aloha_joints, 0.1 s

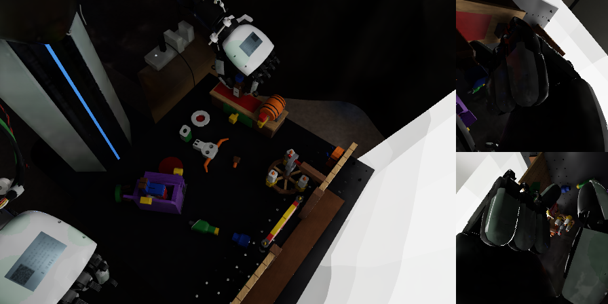R joints 28 -34 48 -29 -53 -50, 429 -281 216, -1 42 -91, -100 -2 0, 22, tips 38 96 69, 40 49 74, 24 75 5, 40 72 -8, 55 71 -20. L joints 34 -40 27 93 52 -48, 356 196 80, 1 -36 -93, 100 6 -1, 21, tips 18 -96 80, 18 -48 81, 14 -73 18, 31 -74 7, 48 -74 -3. Camera 628 -214 665, -28 38 -88, 80 59 0
[0.595, -0.694, 0.476, 1.623, 0.907, -0.841, 0.22, 0.018, -0.096, 0.080, 0.018, -0.048, 0.081, 0.014, -0.073, 0.018, 0.031, -0.074, 0.007, 0.048, -0.074, -0.003, 0.484, -0.585, 0.838, -0.504, -0.933, -0.880, 0.23, 0.038, 0.096, 0.069, 0.040, 0.049, 0.074, 0.024, 0.075, 0.005, 0.040, 0.072, -0.008, 0.055, 0.071, -0.020]

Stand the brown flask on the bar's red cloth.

[0.630, -0.722, 0.483, 1.658, 0.946, -0.877, 0.00, 0.018, -0.096, 0.080, 0.018, -0.047, 0.082, 0.014, -0.073, 0.018, 0.031, -0.074, 0.007, 0.048, -0.074, -0.003, 0.484, -0.585, 0.838, -0.504, -0.933, -0.880, 0.30, 0.038, 0.095, 0.069, 0.039, 0.049, 0.073, 0.024, 0.075, 0.005, 0.040, 0.072, -0.008, 0.055, 0.071, -0.020]
